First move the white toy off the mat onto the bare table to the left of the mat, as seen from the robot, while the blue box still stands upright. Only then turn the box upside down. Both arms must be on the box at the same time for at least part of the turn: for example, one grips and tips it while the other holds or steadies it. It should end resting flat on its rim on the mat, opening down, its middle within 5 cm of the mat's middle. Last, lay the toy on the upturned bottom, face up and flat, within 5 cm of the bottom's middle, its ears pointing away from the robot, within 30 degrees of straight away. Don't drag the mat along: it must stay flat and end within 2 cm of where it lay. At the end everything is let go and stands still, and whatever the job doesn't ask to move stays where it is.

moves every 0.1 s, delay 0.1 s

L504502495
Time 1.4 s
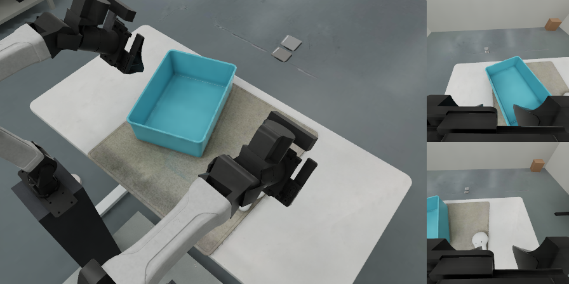C555 R535676354551565555573500432073 L447678441554564555572499431073

L509505489499499501500
L517509480497498501500
L521514473496497502500
R503499500501498500500 L522519471495494503500
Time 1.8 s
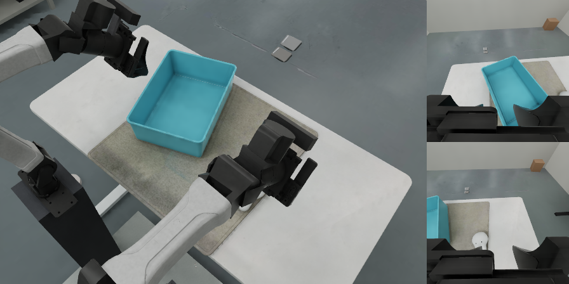C555 R535676354551565556573500432073 L454678434556564553570498429073

R505498501502495499500 L521524472494493504500
R510496501505491498500 L520528473493491506500
R513495503507486497500 L519529474493491506500
R514495505508483497500 L518528473494491506500
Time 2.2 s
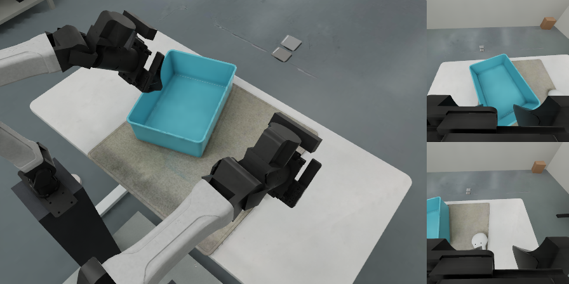C555 R538674353550562560576502435073 L462682424554567551571496430073

R512497507508481496500 L518525472494491506500
R511499509507479497500 L518523472494491505500
R511501510507478497500 L519521473495491505500
R512502509507478498500 L519521473495491505500
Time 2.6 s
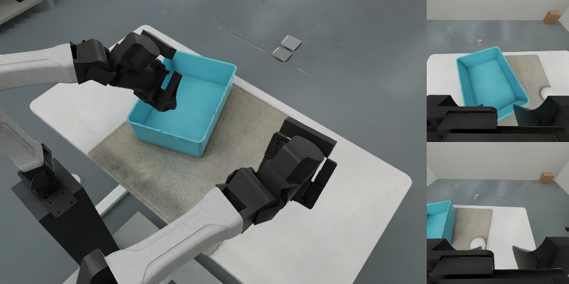C555 R543672352542555572585504447073 L471688414551571549574495432073

R511499509508478497500 L519521473495491505500
R511494510509478496500 L519522472495491505500
R511491510510478495500 L518522472495492506500
R512490510510478495500 L518522472495492506500
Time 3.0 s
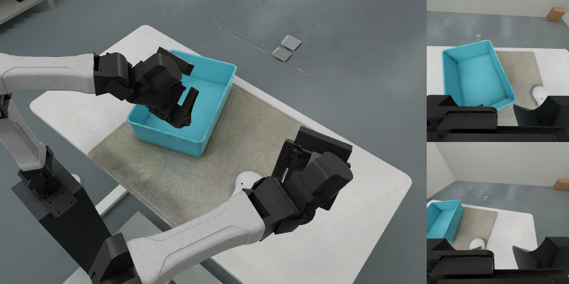C555 R548672353530549582593506463073 L480693403547574548576493436073

R511491508510479495500 L519522472495492506500
R511492508510479495500 L518523472496492506500
R510493507510479496500 L518524471496493506500
R508494506509481496500 L517524471496493506500
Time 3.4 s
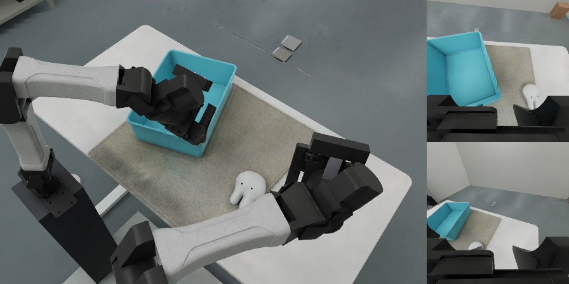C555 R554669354517539590598504480073 L489697393544577546579491439073

R505496505508483498500 L517524472496493506500
R498500503505488500500 L518523472496493506500
R495502502503492501500 L518524472496493506500
R494504501501495502500 L517525472496494506500
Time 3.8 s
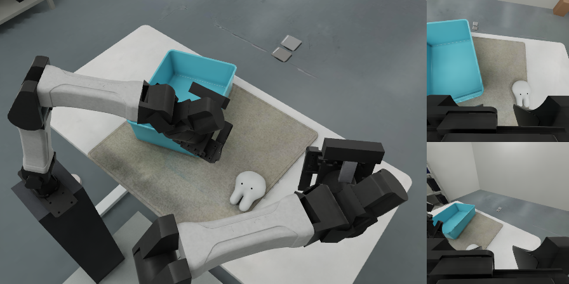C555 R557667355508532594600501492073 L499701382542580543581489442073

R495505500500497503500 L516526472496494507500
R496505499500498503500 L516526472496494507500
R497505499500498503500 L515525473496494507500
R498505499500499503500 L507522481497495507500
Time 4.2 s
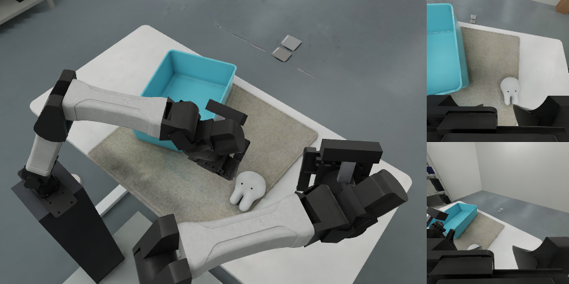C555 R556667355505532595600501494073 L508706373540582541583486446073

R500505499 L502521484498496507500
R500503500 L500520486498496508500
L502520486498497507500
L501520488498497507500
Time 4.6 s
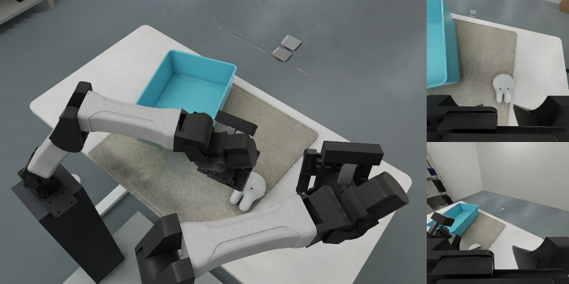C555 R556668355504532595600503495073 L512708368539583540584485448073

L497520489499498508500
L496519491499498507500
L496519492499499507500
L496519493499499507500
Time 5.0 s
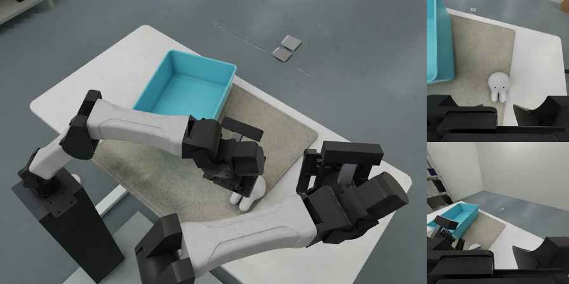C555 R556668355504532595600503495073 L514709364537584540585486450073

L497519492499499507500
L497519492499499507500
L494518493499499507500
L492517496499500507500
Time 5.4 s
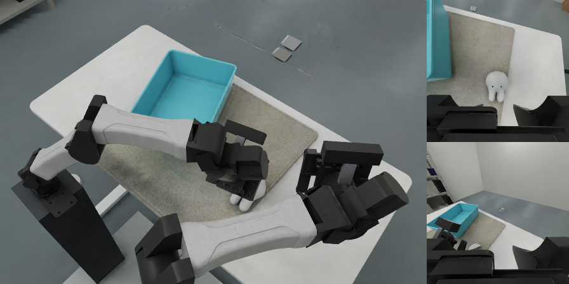C555 R556668355504532595600503495073 L516710363537584539586485450073

L491516498499500507500
L492516499499500506500
L493515499500500506500
L493515499500500506500
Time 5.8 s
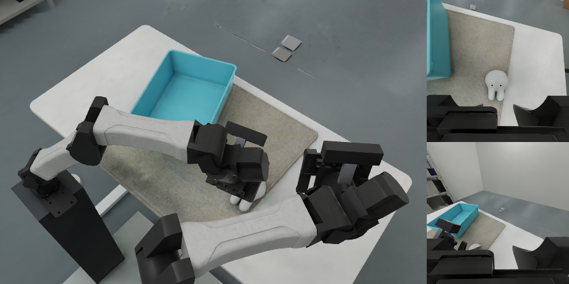C555 R556668355504532595600503495073 L516710362536585539586486450073

L493515499500500506500
L495511499500499504500
L497505500
hold
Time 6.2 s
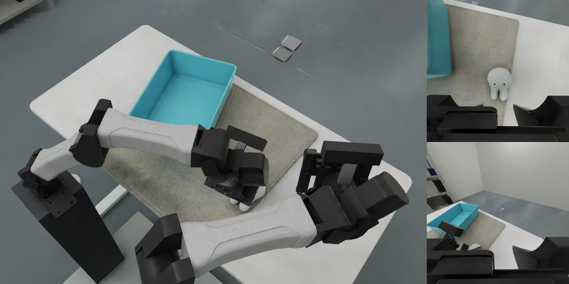C555 R556668355504532595600503495073 L514714362531587539587491451073

hold
hold
hold
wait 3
L501498500
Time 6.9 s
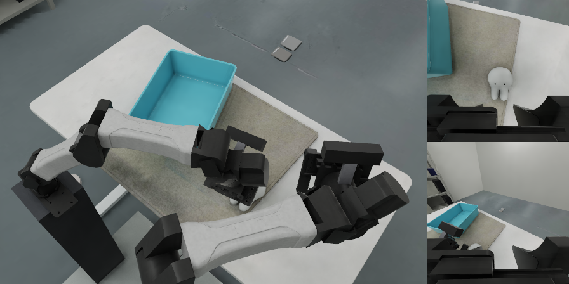C555 R556668355504532595600503495073 L514715362531587539587491451073

L501497500
L501497500
L501497500
L501497500
L502496500
L502497500
L503501500
L505506501500501499500
L508516504500502499500
L509524507
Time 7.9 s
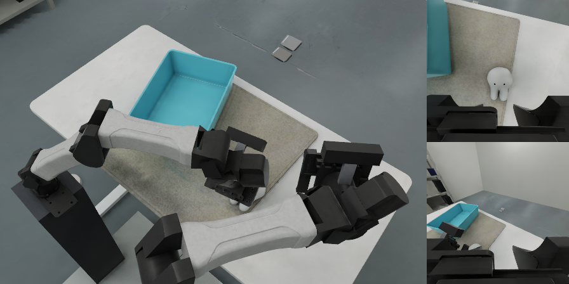C555 R556668355504532595600503495073 L515716362532586539587490451073

L508521506
L510517507500503499500
L511517509
L508520511
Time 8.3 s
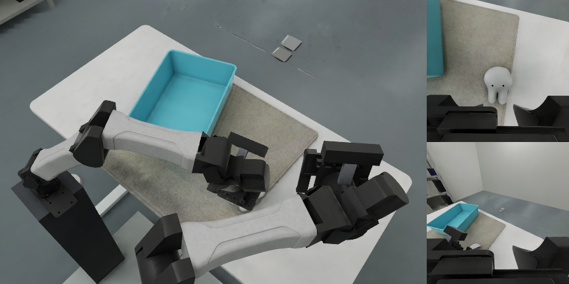C555 R556668355504532595600503495073 L517722363534586539585489449073

L506518510
L505518508
L504518507
L503520507499501503500
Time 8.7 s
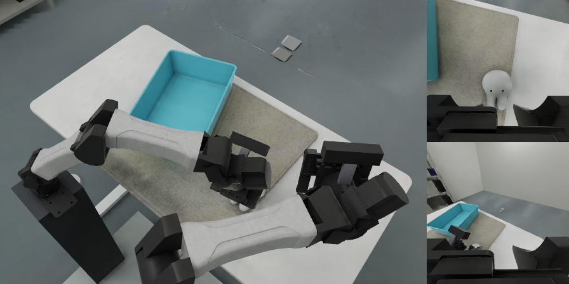C555 R556668355504532595600503495073 L518723364536585538585487449073

L502521507500501504500
L501523508500501504500
L501525507500501505500
L500523506500501505500
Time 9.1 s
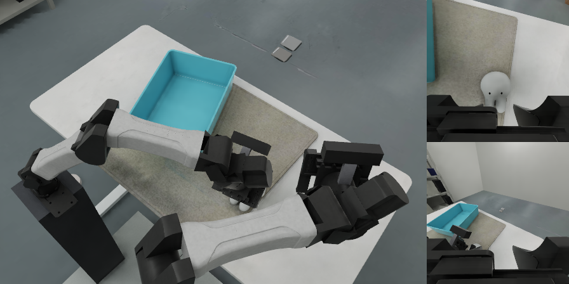C555 R556668355504532595600503495073 L519724365537585538585486449073

L499521505500501505500
L499518505500501504500
L499515505500501504500
L499515505500501504500
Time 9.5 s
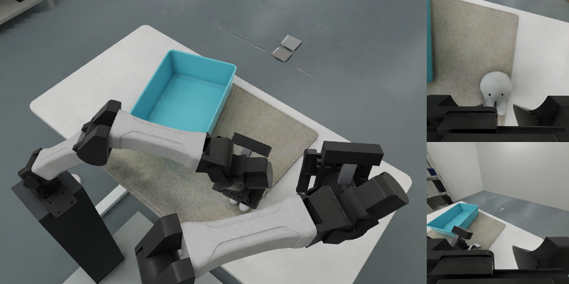C555 R556668355504532595600503495073 L520725365536585538585487449073

L498515505500501504500
L499514504500500503500
L499509503
L500504500
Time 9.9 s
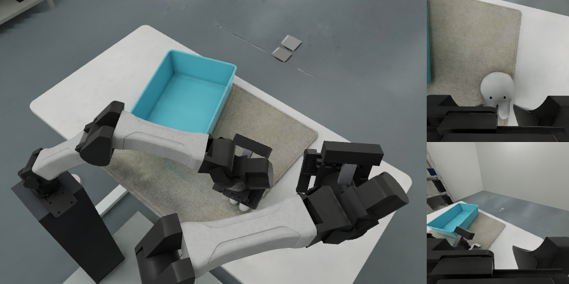C555 R556668355504532595600503494073 L519729367533586538585490449073

hold
hold
L500500499500500500460
L499501499500500500460
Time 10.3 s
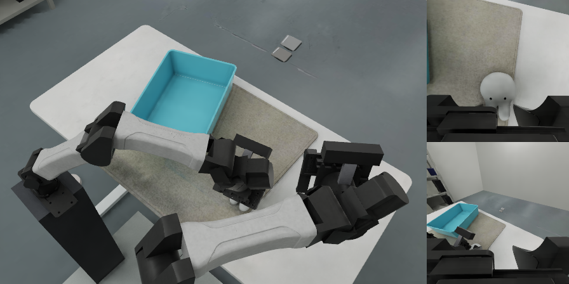C555 R556668355504532595600503494073 L519729367534586538585489449059

L499501499500500500460
L499501500500500500460
L499500500500500501460
L499499500500500501460
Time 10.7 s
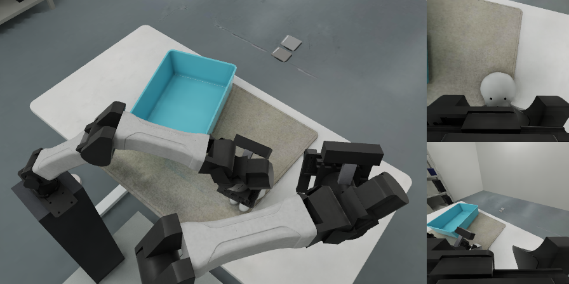C555 R556668355504532595600503494073 L519729367534586538585489449049

L498492500
L498485500
L495471501500499500490
L494460503500497499490
L489453506501492499490
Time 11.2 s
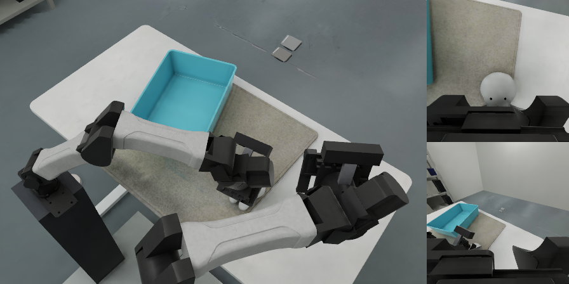C555 R556668355504532595600503494073 L519725367533587538585490449049

L485447510501488498490
L480447515501484497490
L474450520502482498490
L469448525502481497490
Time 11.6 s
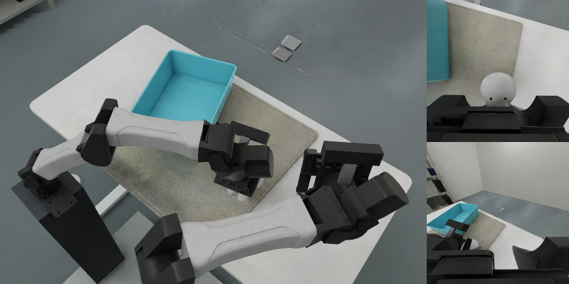C555 R556668355504532595600503494073 L515716368528587540590491458049

L470441529502481494490
L469440532503480491490
L467446534503480492490
L464459534503481493490
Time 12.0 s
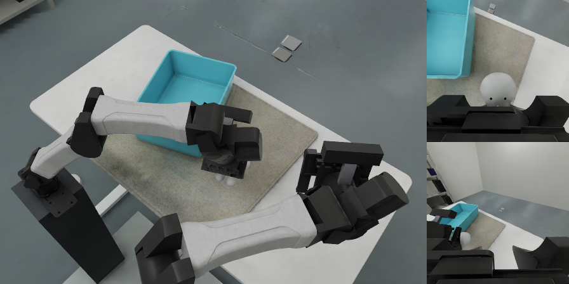C555 R556668355504532595600503494073 L506703375524586545596488473049

L464468534502481493490
L463474535502481493490
L467473535502481490490
L471475534502481488490
